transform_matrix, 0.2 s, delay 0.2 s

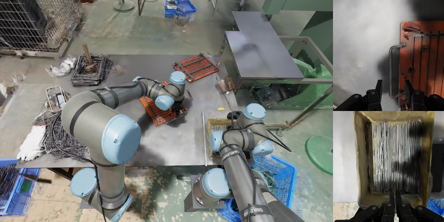R 223 -403 124, 5 -1 -100, -2 -100 1, 6. L 423 -120 93, 0 0 -100, 88 48 0, 42. Camera -166 -45 980, 57 -2 -82, 0 -100 2
right matrix: 0.999 -0.022 0.048 0.223 -0.021 -1.000 -0.007 -0.403 0.048 0.006 -0.999 0.124; gripper: 0.006
left matrix: -0.484 0.875 0.002 0.423 0.875 0.484 0.000 -0.120 -0.001 0.001 -1.000 0.093; gripper: 0.042

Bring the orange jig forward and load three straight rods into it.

right matrix: 0.998 -0.022 0.052 0.257 -0.022 -1.000 -0.007 -0.400 0.052 0.006 -0.999 0.106; gripper: 0.007
left matrix: -0.484 0.875 -0.001 0.421 0.875 0.484 -0.001 -0.120 0.000 -0.001 -1.000 0.062
